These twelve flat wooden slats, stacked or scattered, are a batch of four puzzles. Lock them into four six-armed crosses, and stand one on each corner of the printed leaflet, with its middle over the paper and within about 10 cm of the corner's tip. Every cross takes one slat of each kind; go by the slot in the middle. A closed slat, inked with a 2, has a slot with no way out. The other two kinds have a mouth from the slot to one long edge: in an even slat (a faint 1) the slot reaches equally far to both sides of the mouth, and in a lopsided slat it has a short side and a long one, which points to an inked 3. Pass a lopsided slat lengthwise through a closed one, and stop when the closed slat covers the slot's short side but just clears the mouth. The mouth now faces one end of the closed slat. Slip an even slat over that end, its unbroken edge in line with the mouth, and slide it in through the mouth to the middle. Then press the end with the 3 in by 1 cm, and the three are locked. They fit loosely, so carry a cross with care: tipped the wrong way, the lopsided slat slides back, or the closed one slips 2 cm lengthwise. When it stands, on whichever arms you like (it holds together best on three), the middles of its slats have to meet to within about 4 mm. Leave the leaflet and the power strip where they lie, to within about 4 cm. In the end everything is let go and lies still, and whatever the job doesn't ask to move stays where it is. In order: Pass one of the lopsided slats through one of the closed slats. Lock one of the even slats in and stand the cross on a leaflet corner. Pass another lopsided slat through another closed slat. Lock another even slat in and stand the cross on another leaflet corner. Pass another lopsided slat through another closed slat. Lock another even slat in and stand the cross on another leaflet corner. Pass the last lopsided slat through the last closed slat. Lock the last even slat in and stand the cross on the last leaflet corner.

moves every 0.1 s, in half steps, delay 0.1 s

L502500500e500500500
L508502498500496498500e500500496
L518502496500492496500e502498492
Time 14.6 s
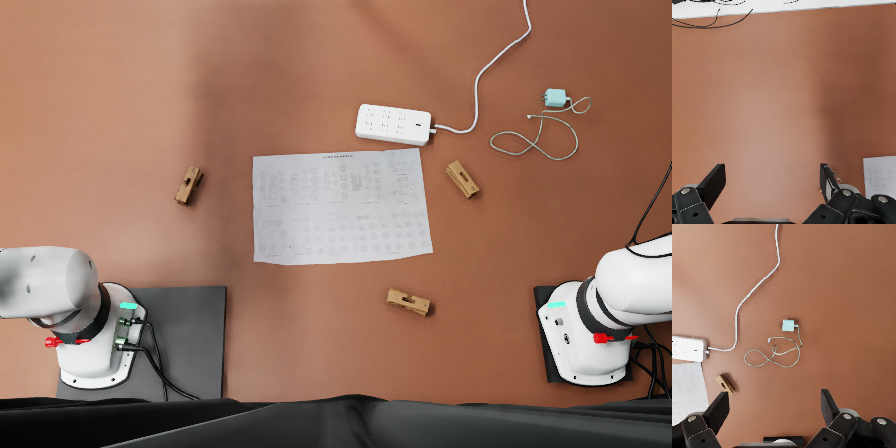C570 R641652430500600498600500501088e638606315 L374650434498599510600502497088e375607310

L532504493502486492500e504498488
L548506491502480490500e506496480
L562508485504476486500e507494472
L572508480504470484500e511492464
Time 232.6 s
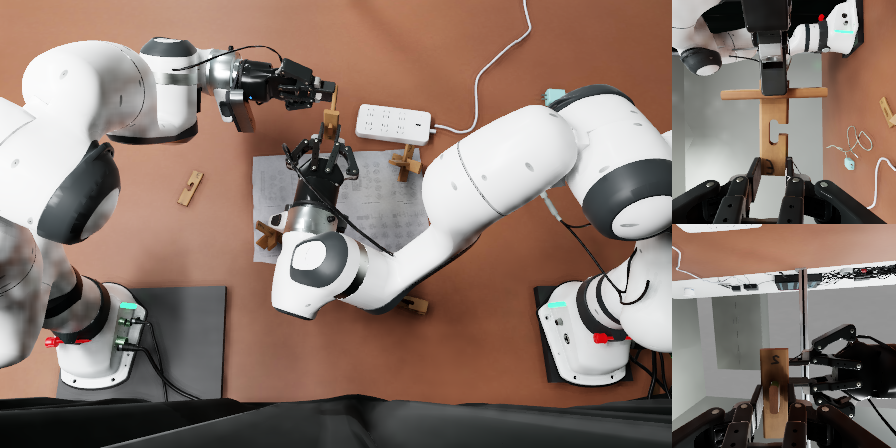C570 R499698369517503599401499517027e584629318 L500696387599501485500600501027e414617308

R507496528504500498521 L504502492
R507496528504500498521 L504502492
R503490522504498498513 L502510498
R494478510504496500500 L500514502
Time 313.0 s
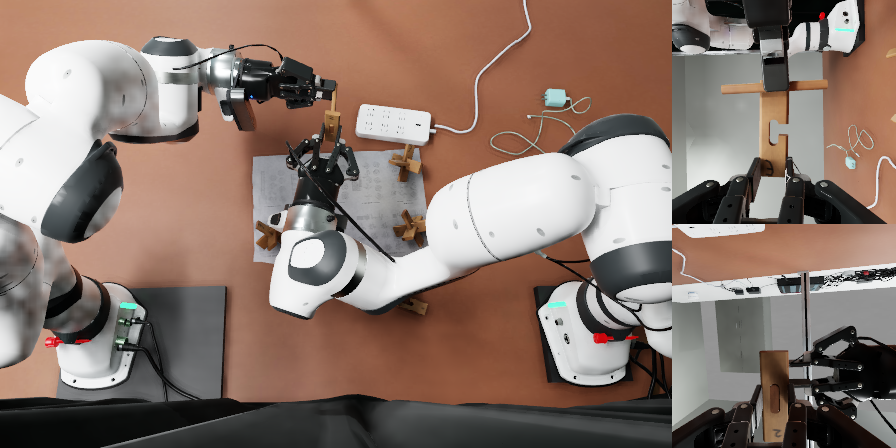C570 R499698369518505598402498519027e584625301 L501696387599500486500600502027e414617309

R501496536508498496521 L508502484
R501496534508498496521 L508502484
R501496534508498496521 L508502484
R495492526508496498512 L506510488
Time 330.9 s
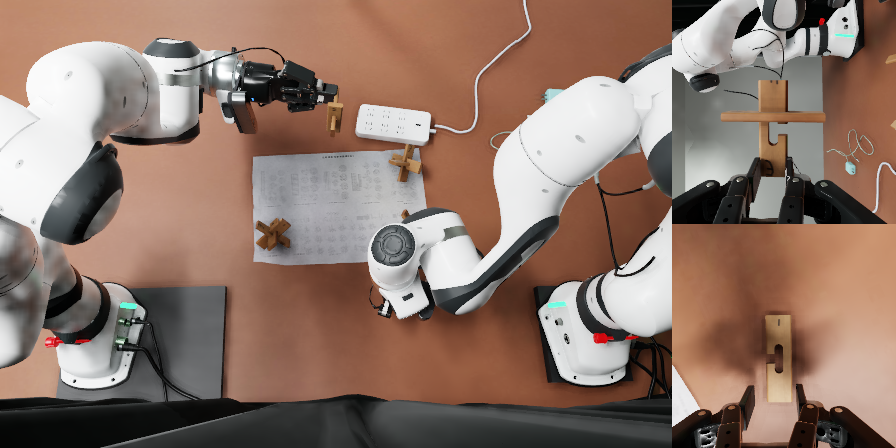C570 R536771302513599497466501406044e603619326 L501697385599500484500600501027e414617309

R494518494
R494514494
R494510494
R494508494
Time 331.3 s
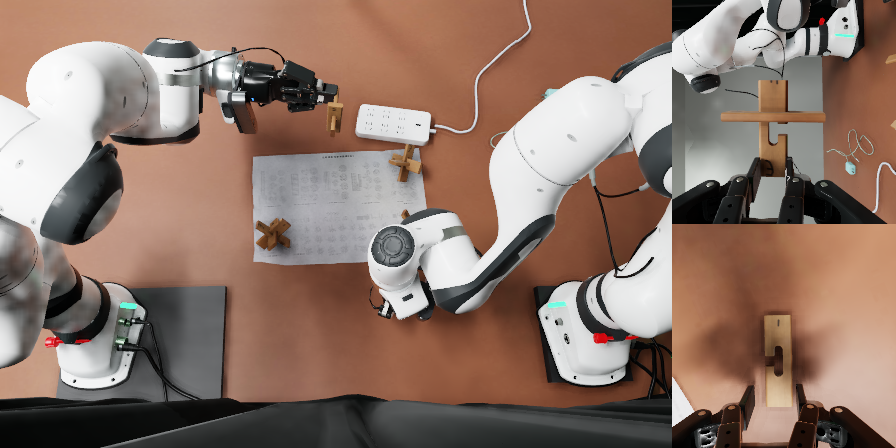C570 R536773302513599496466501406044e602620327 L501697385599500484500600501027e414617309

R494508496
R494508496
R496506496
R496506496
R498502498
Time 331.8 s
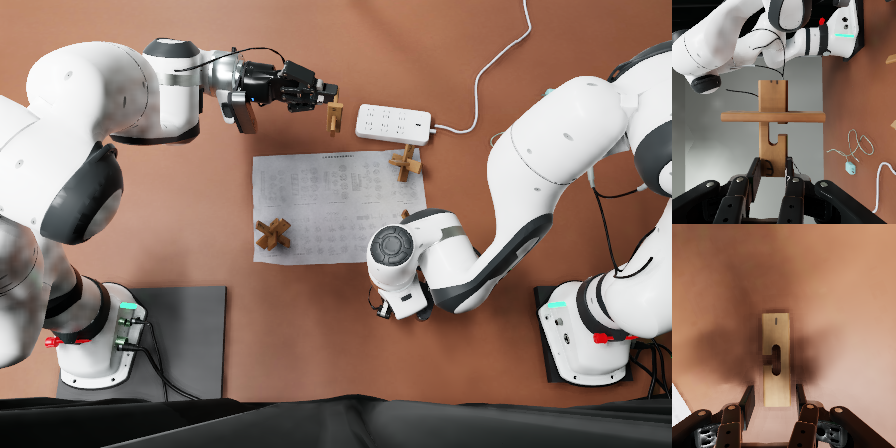C570 R535774302513599496466500406044e601621327 L501697385599500484500600501027e414617309

hold
hold
hold
hold
R500498500502498500460
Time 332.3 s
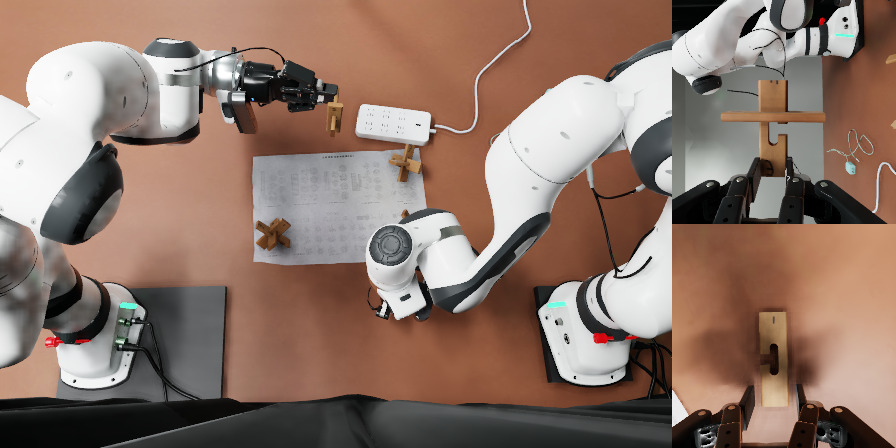C570 R535774302513599495465500406044e601621328 L501697385599500484500600501027e414617309

R500498500502498500460
R502498500502498500460
R502498502500500500470
R502498502500500500473
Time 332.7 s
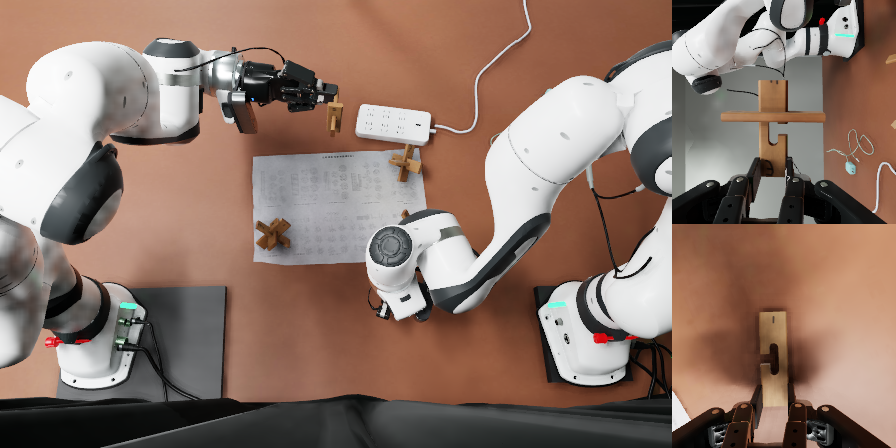C570 R535774301513599495466500406027e601621328 L501697385599500484500600501027e414617309

R502498504500500500473
R502498504500500500473
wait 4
R502490502
R502482502
R502468498
R504454496
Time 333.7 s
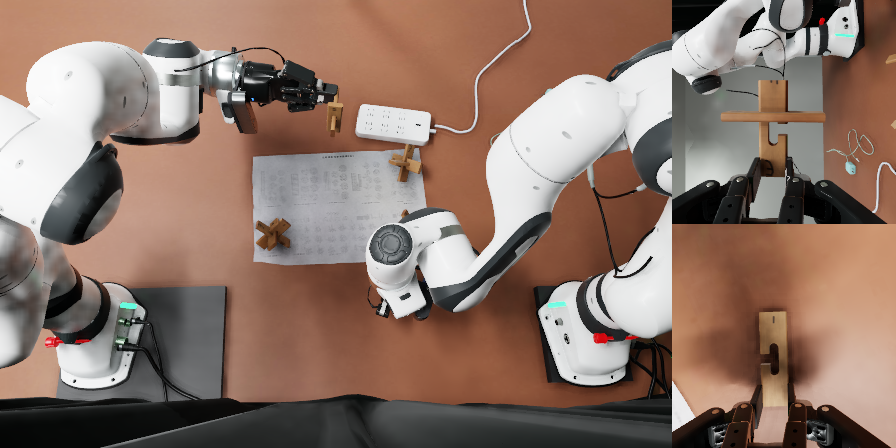C570 R534774302512599495466500406027e601621328 L501697385599500484500600501027e414617309

R506434502
R506420512
R497416532
R489418548502498496490
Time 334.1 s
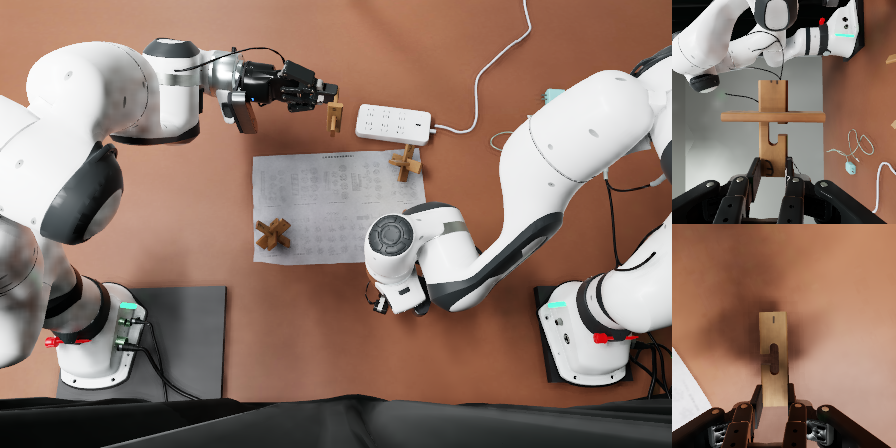C570 R532765303511599494465499406027e606617325 L501697385599500484500600501027e414617309

R481424562502498496490e542480493
R472428567e534494515
R477448545496498496490
R484470520494496496490
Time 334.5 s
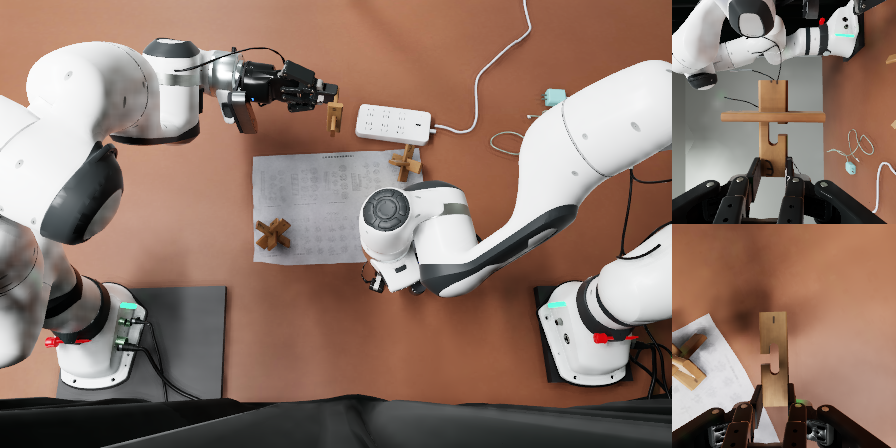C570 R529754314511599498465502406027e613613322 L501697385599500484500600501027e414617309

R492486496494496496490
R496492482492496496490
R498494482492496496490
R498494484494498496490
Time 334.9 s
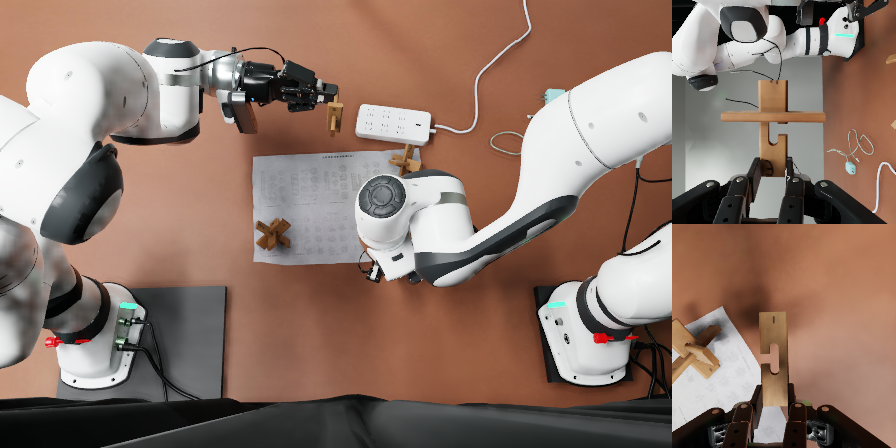C570 R528752317512599498465502406027e614613323 L501697385599500484500600501027e414617309

R496494488494498498490
R496496492
R498498496
hold
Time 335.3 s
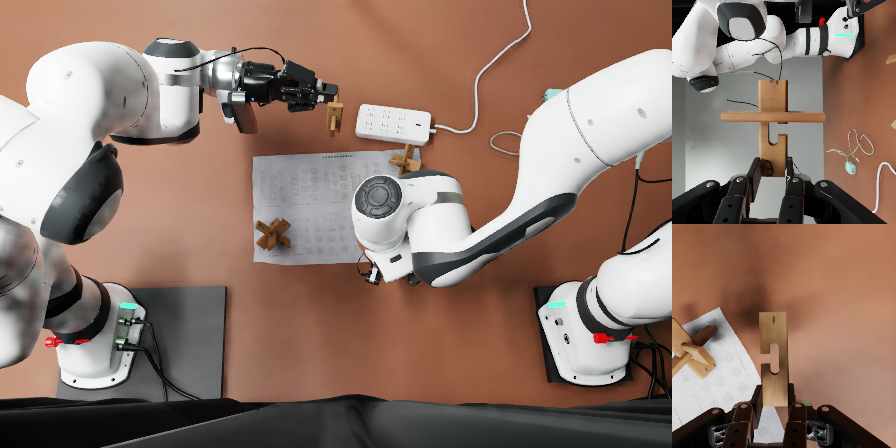C570 R528752315513599497466501406027e614613324 L501697385599500484500600501027e414617309

hold
hold
hold
hold
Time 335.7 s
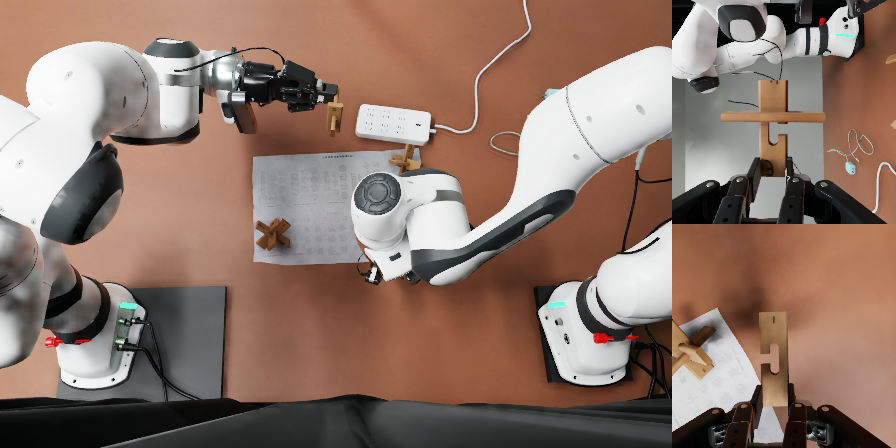C570 R527752315513599495466500406027e614614325 L501697385599500484500600501027e414617309

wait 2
R500496512502508500490
R499492522504516502490
R497486536506528504490
R495482546508538506490e520488490
R491480550510548510490e522486481
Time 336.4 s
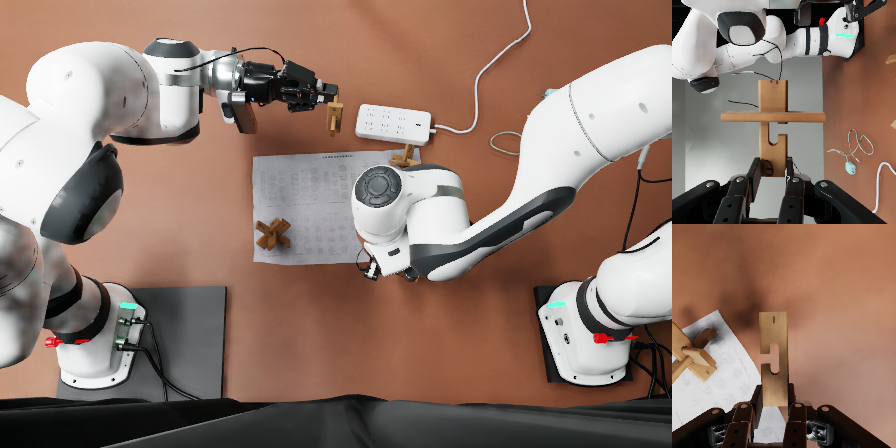C570 R527751317512599494460499409027e615613325 L501697385599500484500600501027e414617309

R489480548510552512490
R491482546510556512490
R493486542510556512490
R497488540510556512490
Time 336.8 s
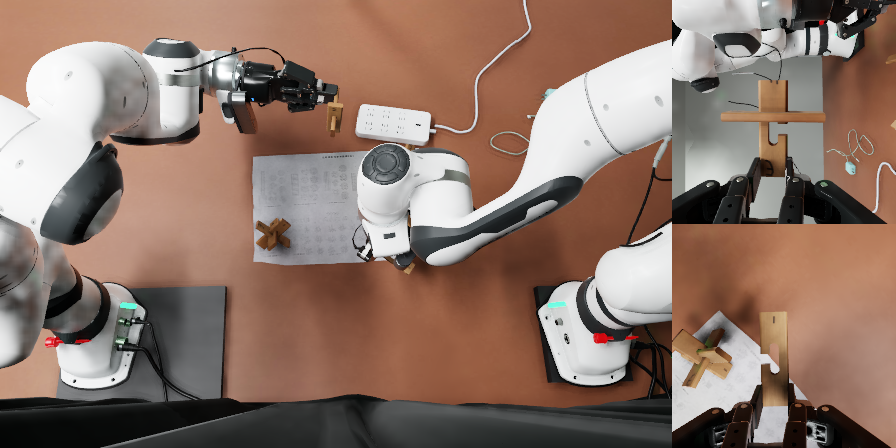C570 R526747324507600493438499421027e618612323 L501697385599500484500600501027e414617309

R497488540510556512490
R499490540510558512490
R499490542510558512490
R499490540510558512490
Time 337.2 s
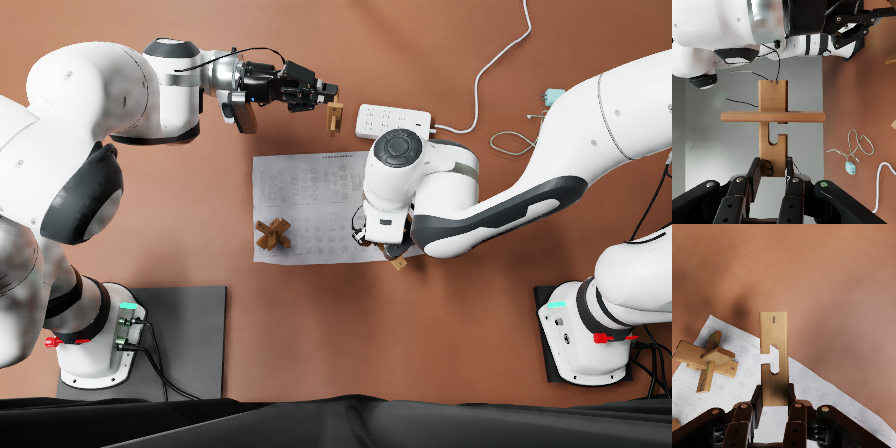C570 R525745329501600493420497441027e619610319 L501697385599500484500600501027e414617309

R499490540510558512490
R501490540508558512490
R503490540508558512490
R503490542508558512490
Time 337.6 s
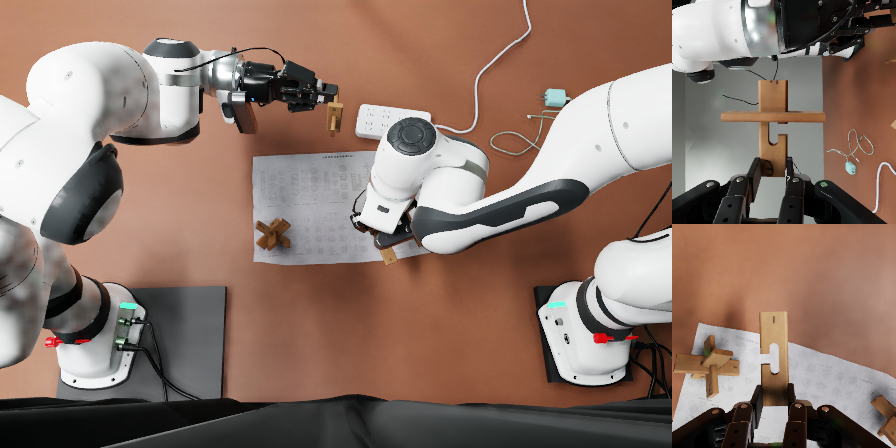C570 R524743334494600493407492465027e620608313 L501697385599500484500600501027e414617309

R505490544508558510490
R505490544506558510490
R505488544506558510490
R505488544504558510490
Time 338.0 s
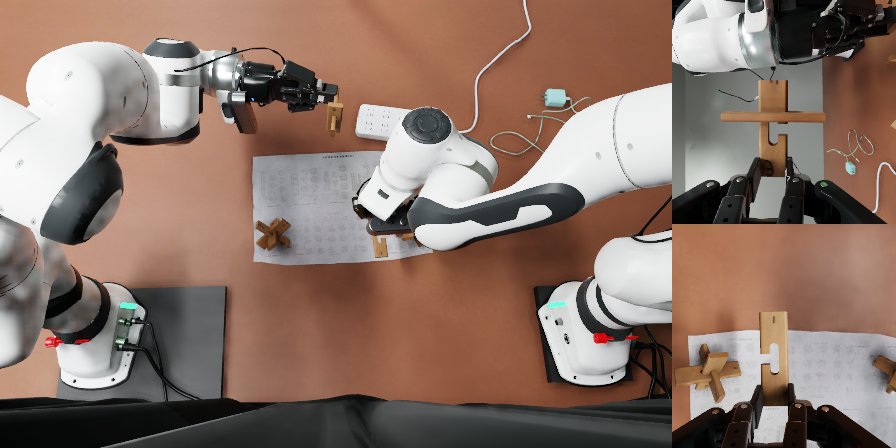C570 R524742337489599494401488488027e619607306 L501697385599500484500600501027e414617309

R505486546504558510490
R505486548504558510490
R507486548502558510490
R505486546502558510490
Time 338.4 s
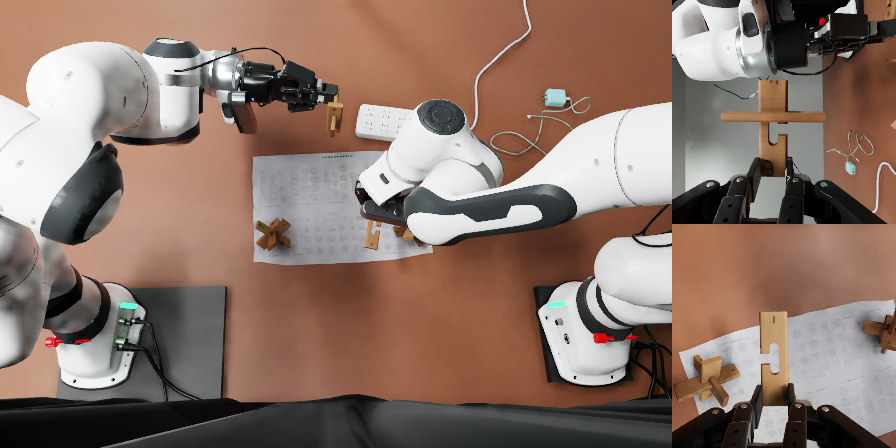C570 R523740341483598494403484516027e618606299 L501697385599500484500600501027e414617309

R505484544500558510490
R503484542498558512490
R503484542498558512490
R503484542496558512490
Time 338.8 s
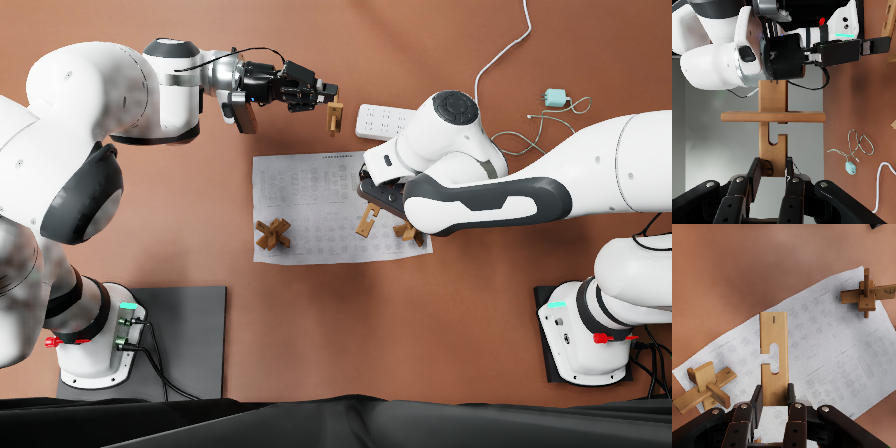C570 R523738347476597496413480545027e618606295 L501697385599500484500600501027e414617309

R505482542496556510490
R505482542494556510490
R505480542492556510490
R503480542492558510490
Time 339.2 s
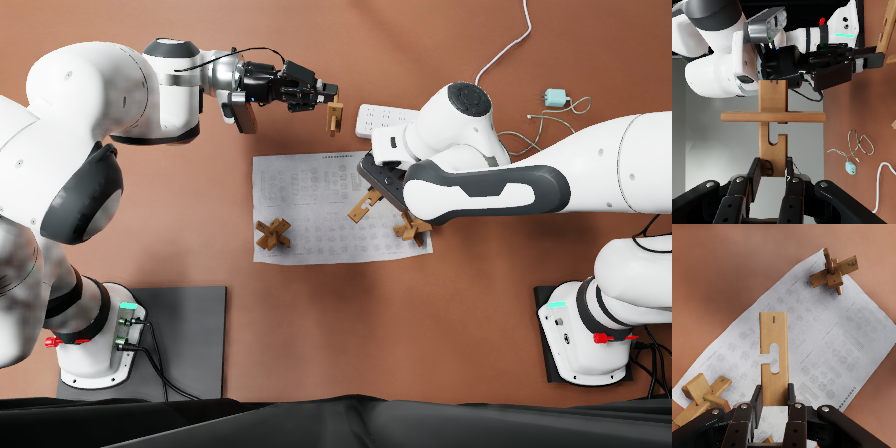C570 R523736351470595497429479567027e618606294 L501697385599500484500600501027e414617309

R503478544492558510490
R499478544490556512490
R497476546488556512490
R493474548488556512490
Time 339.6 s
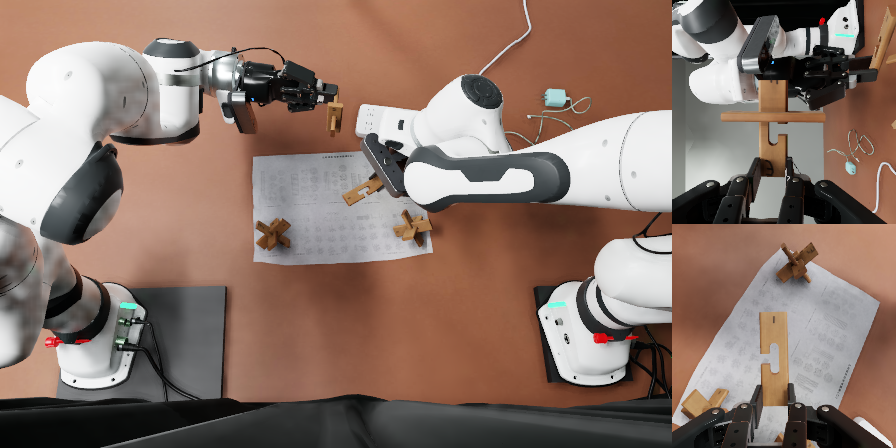C570 R523734356464593499450482585027e618606294 L501697385599500484500600501027e414617309

R491472548486556512490
R485472550484556512490
R483472554484554512490
R477470559482554512490
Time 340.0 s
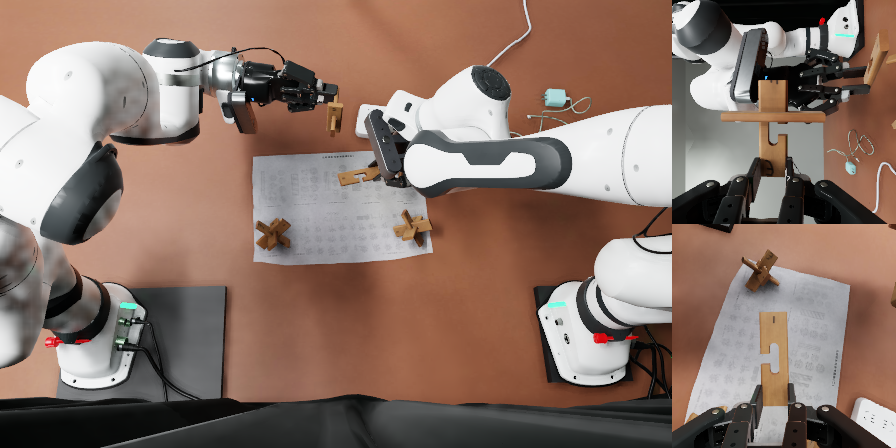C570 R521730361459591501474488596027e618606294 L501697385599500484500600501027e414617309

R471470561480554514490
R457464561480548514490
R447458559482542512490
R437452548488530508490
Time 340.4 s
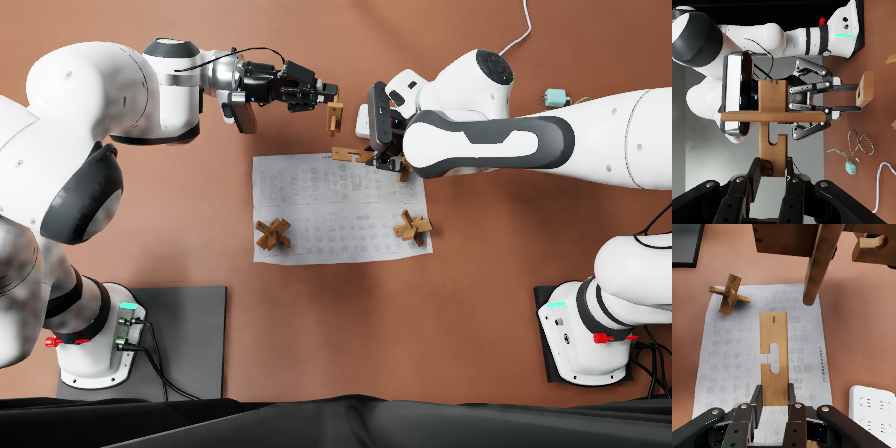C570 R518726368454589502498496600027e619606299 L501697385599500484500600501027e414617309

R433448536494518506490
R451462523498510504490
R470478517500508504490
R488492514500506502490
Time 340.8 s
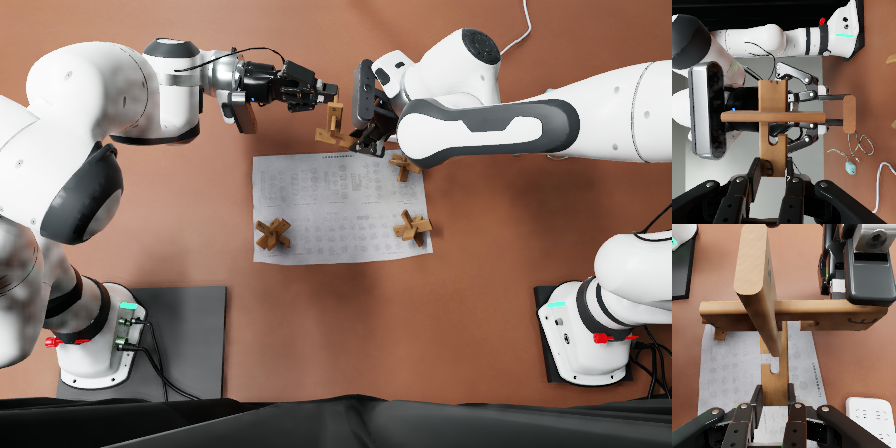C570 R509719371452588502506501600027e620606305 L501697385599500484500600501027e414617309

R496498514
R498498516
R500498516
R500498514
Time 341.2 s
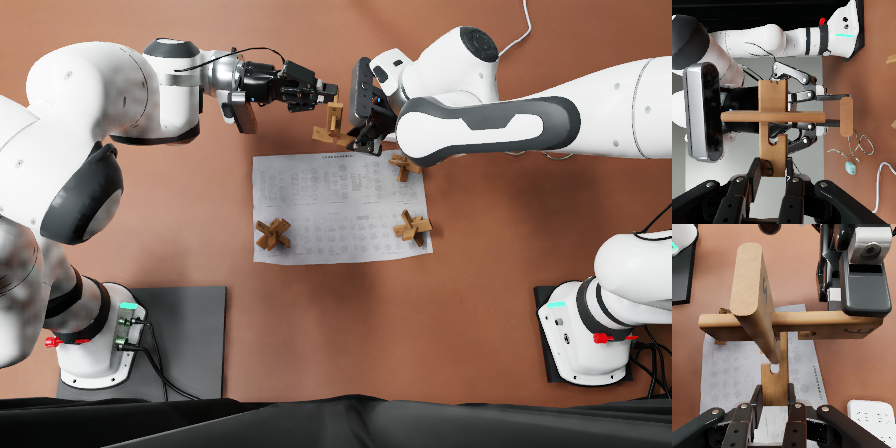C570 R509719372451587502507502600027e620606307 L501697385599500484500600501027e414617309

R500500510
R500500504
hold
hold
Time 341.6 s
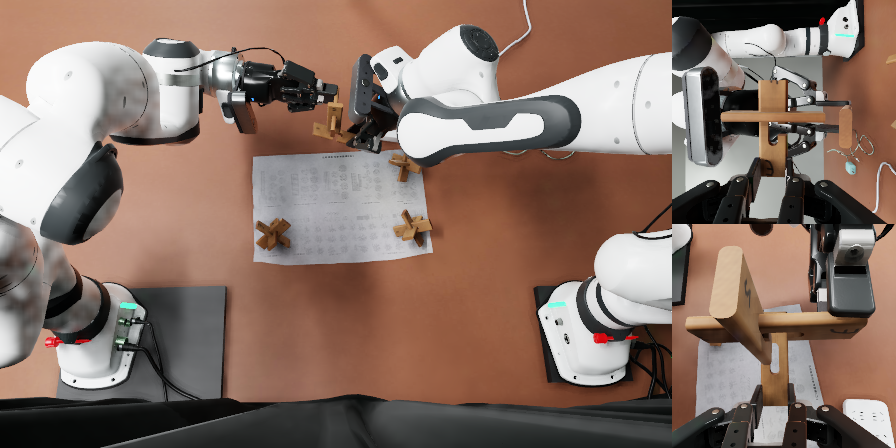C570 R509719373451587503509501600027e621607308 L501697385599500484500600501027e414617309

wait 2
R498496500
R496494498
R494492498
R494492498
R494492498
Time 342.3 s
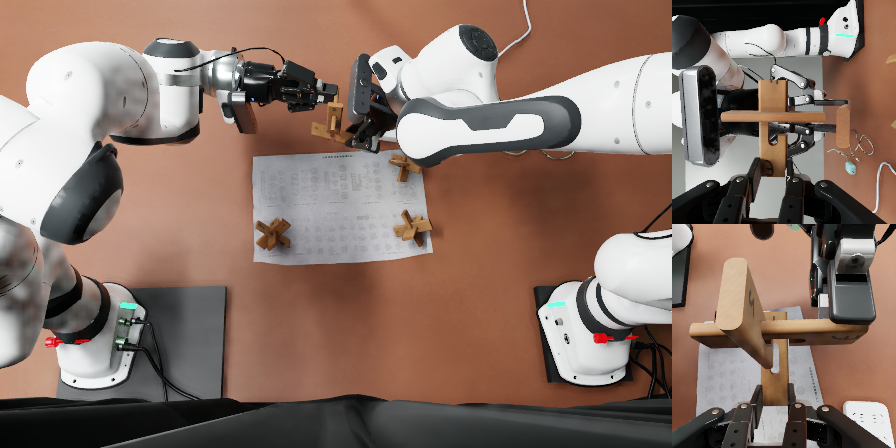C570 R508718373451587504509501600027e621607308 L501697385599500484500600501027e414617309

R494492498
R494492498
R492492498
R492492496
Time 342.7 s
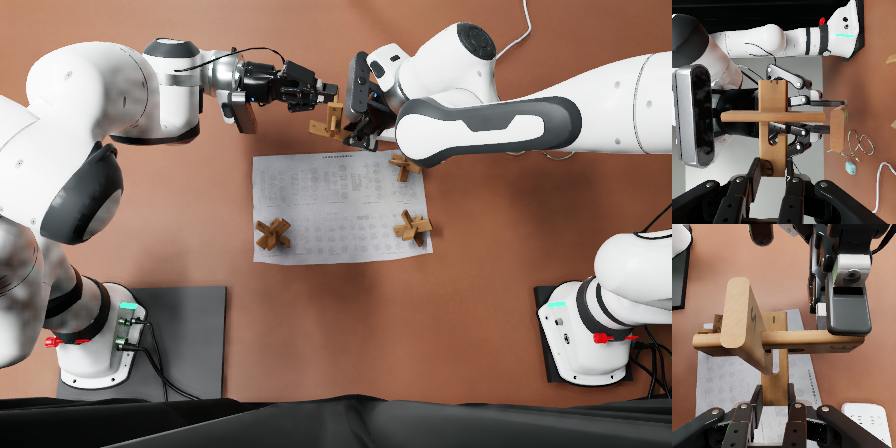C570 R507716373451587505509500600027e621607308 L501697385599500484500600501027e414617309

R492492496
R492492494
R492492494
R492494492
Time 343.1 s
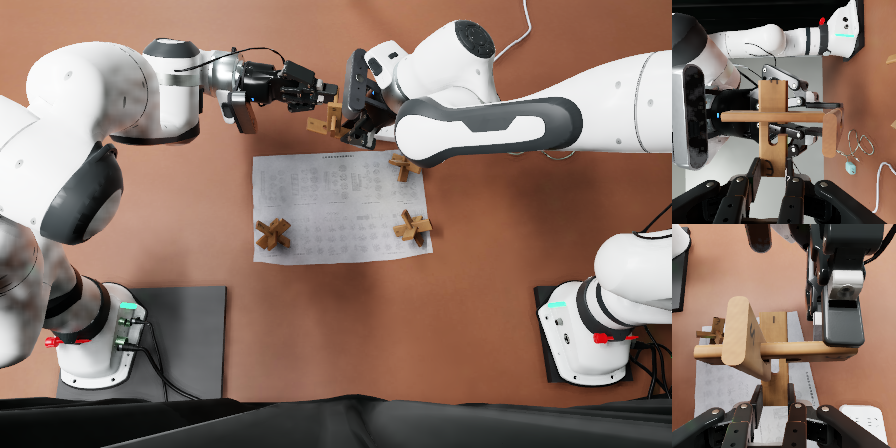C570 R506715374451587505510499600027e621607308 L501697385599500484500600501027e414617309

R492494490
R494496490
R496496490
R500496490
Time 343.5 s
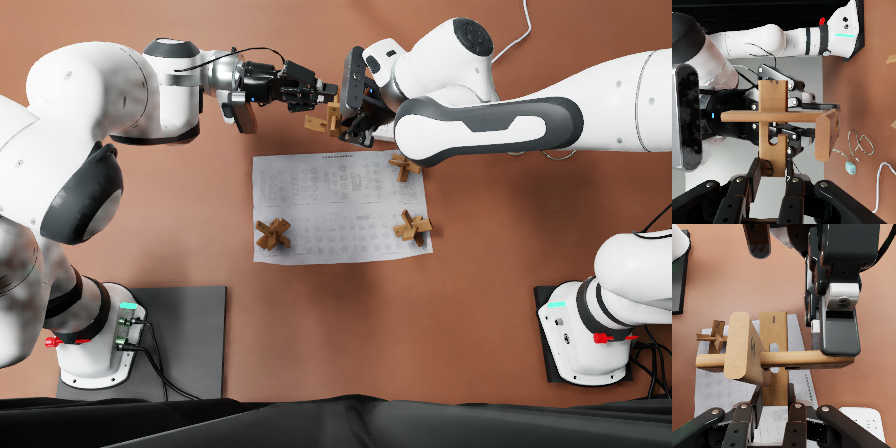C570 R504714374451587506510499600027e621607308 L501697385599500484500600501027e414617309

R504496490
R506496490
R506494490
R506494492
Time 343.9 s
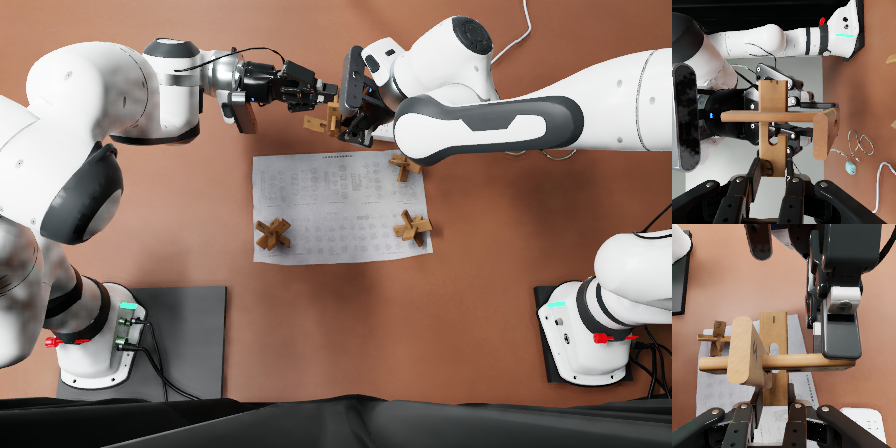C570 R504713374451587505509500600027e621607308 L501697385599500484500600501027e414617309

R506494492
R508496494
R508496494
R508498494
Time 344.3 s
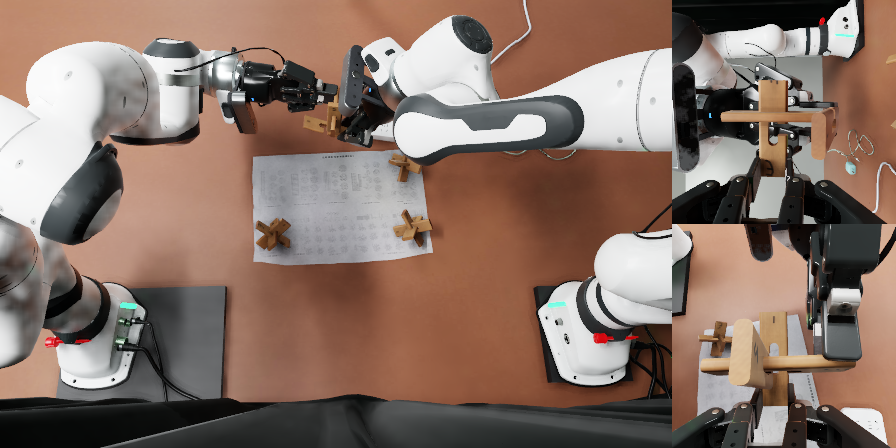C570 R504713374451587505509500600027e621607308 L501697385599500484500600501027e414617309

R508496496
R506498500
R504498502
hold
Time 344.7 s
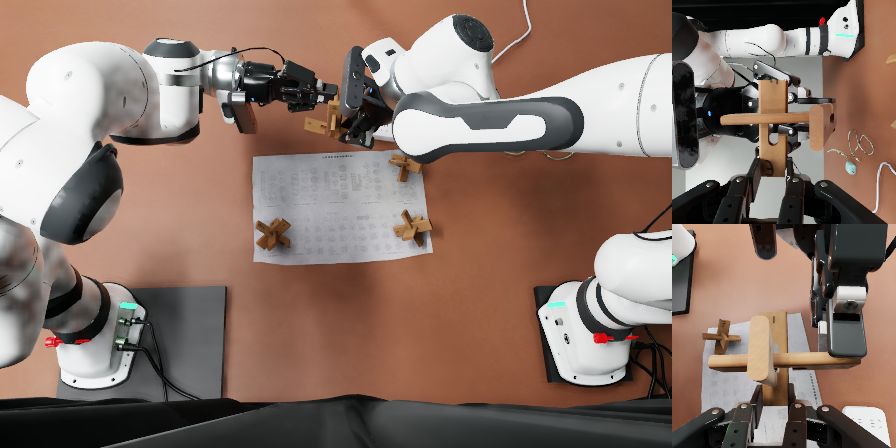C570 R505713373452587504509501600027e620606306 L501697385599500484500600501027e414617309

hold
hold
hold
R498502498
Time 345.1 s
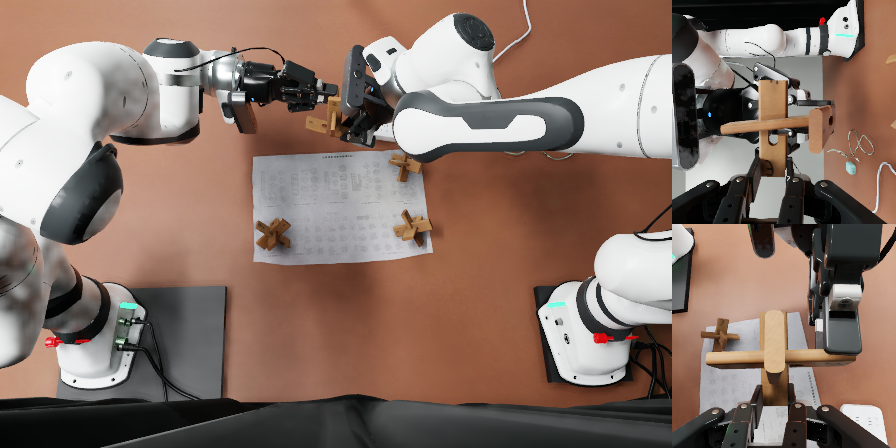C570 R505713373452588504509500600027e620606305 L501697385599500484500600501027e414617309

R496502496
R496502496
R498502496
hold
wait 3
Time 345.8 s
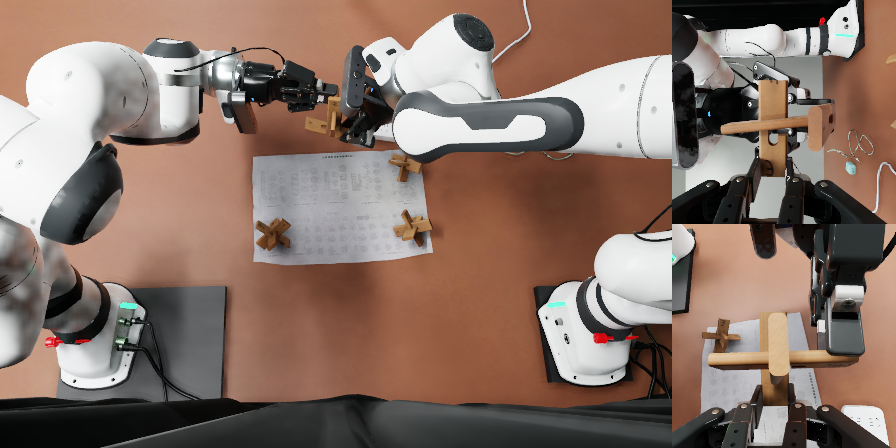C570 R505713373452587504509501600027e620606305 L501697385599500484500600501027e414617309

hold
R500504496500502500490
R502502494498502500490
R504500492494500500490
R504500494
R506498496
R506496498
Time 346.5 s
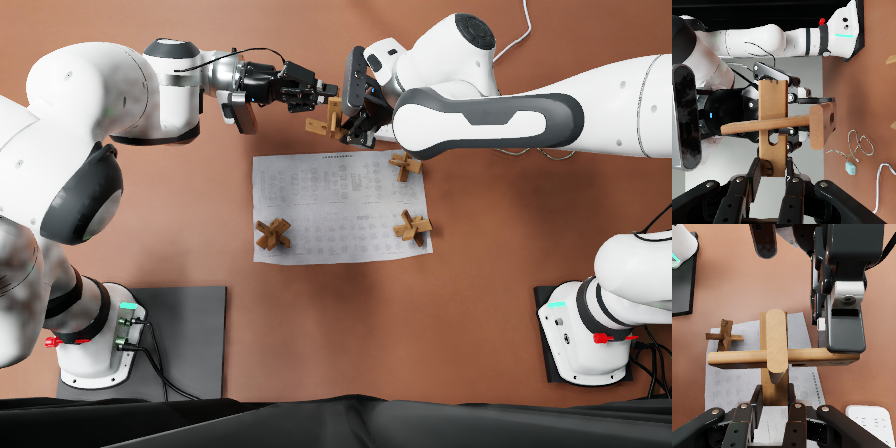C570 R505713372451587502509503600027e620606305 L502697385599500484500600501027e414617309

R508494498498498498490
R512494498
R514494498500498494490
R516494500502500490490
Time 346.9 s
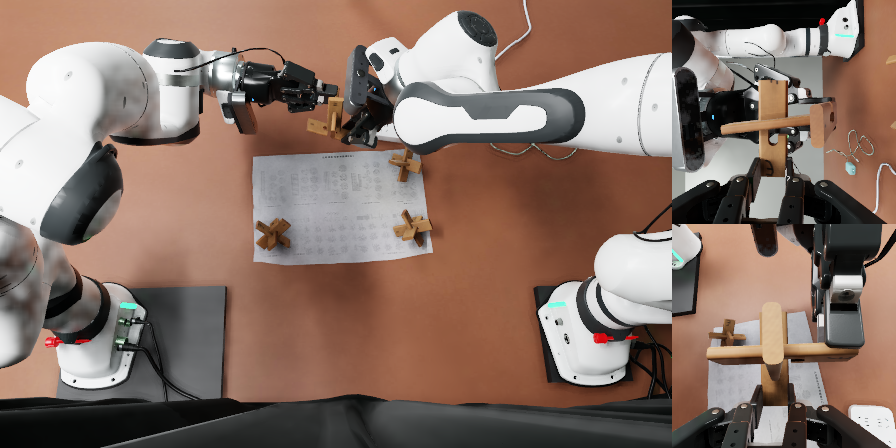C570 R506713372451587500508505600027e620606305 L502697385599500484500600501027e414617309

R516492500502500488490
R518492502504502484490
R518494502504502480490
R518494504503504476490
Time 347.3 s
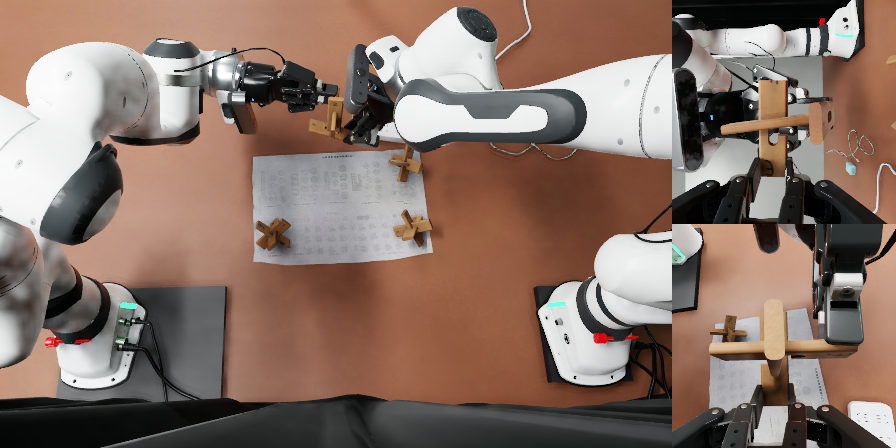C570 R507713372453588499507505600027e620606304 L502697385599500484500600501027e414617309

R516494504503504476490
R514492504503504476490
R514494504503504478490
R512494504504506480490
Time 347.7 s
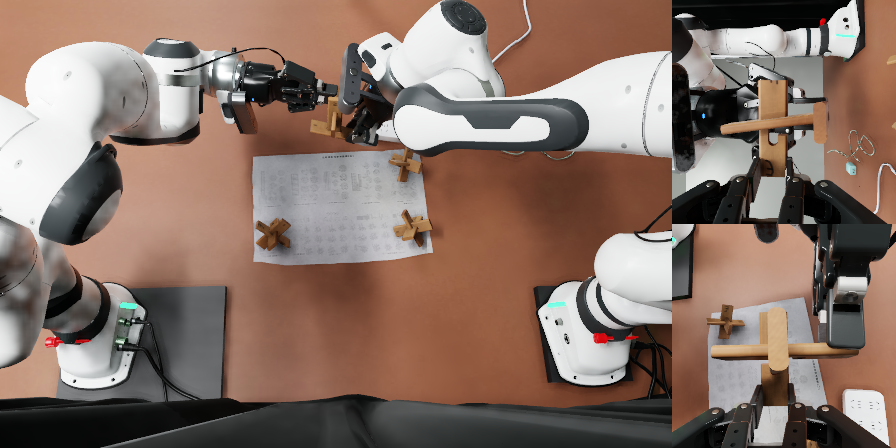C570 R508711372461592500508503600027e620606304 L502696385599500483500600501027e414617309

R510496504504506482490 L500502504
R508496504504504484490 L500504504
R508496506504504486490 L500504504
R504494504502504488490 L500504504
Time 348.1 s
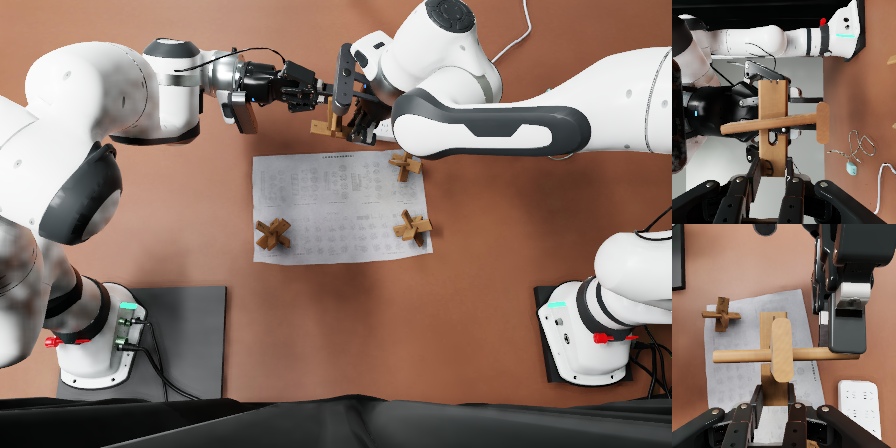C570 R509711372468595503509500600027e620606304 L502696385599500483500600501027e414617309

R502492502502504490490 L500504504
R500494502502504492490 L500504504
R500494504502504494490 L500504504
R500494504502504494490 L500504504
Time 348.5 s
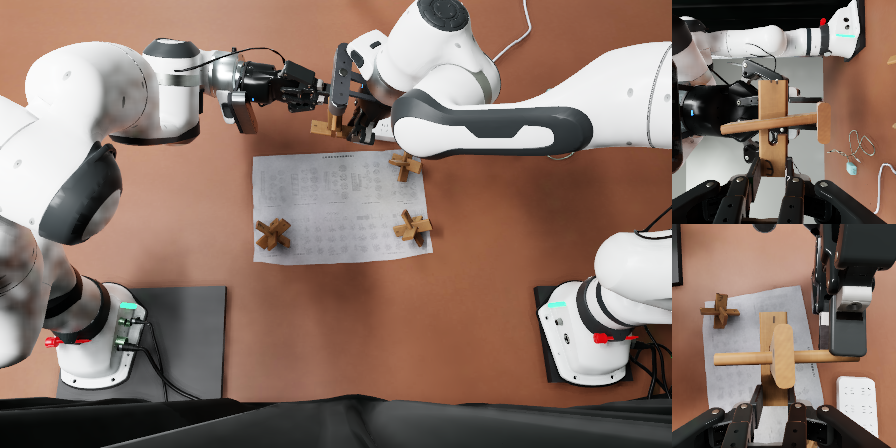C570 R509710372470595503509500600027e620606306 L502696385599500484500600501027e414617309

R502494502502504494490 L500504502
R502496502502504494490
R502496502
R500496502
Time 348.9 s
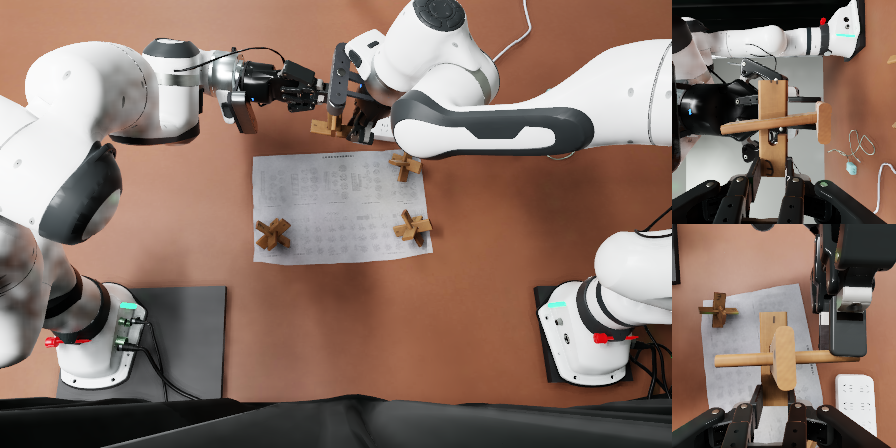C570 R509710372472596504510499599027e621606307 L501696385599500484501600501027e414617309

hold
hold
hold
hold
